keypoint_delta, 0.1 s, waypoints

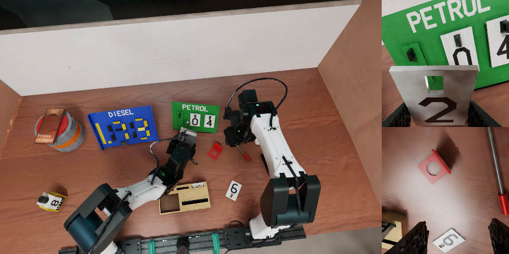R 149 730 301, -18 98 4, 93 15 32, 52. L -43 759 338, 15 35 92, 94 25 -25, 43. Camera 878, -2 89 45, 100 2 0

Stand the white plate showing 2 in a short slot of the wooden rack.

R475482508469486502491504491 L504494477481482512505473504
